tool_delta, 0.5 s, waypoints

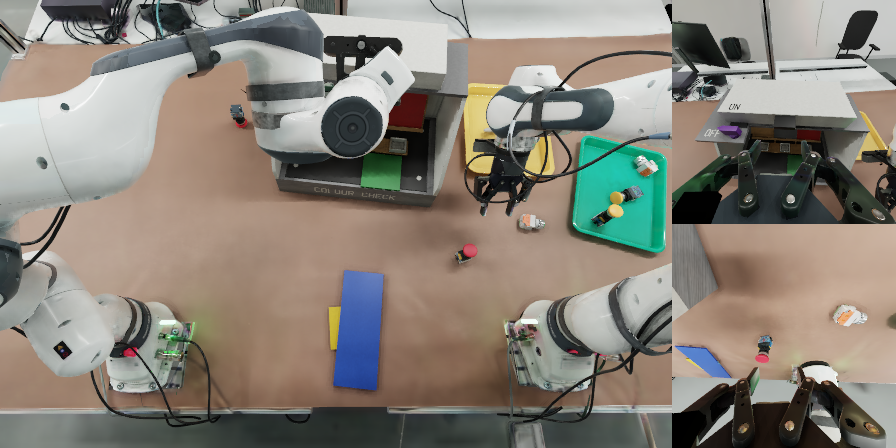R 402 895 360, -3 76 -65, 100 6 2, 60. L 46 601 503, 8 68 73, 100 -2 -9, 65. Camera 1042, -1 94 35, 100 1 0

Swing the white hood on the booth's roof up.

R522461543507493518501 L511501523499505504501
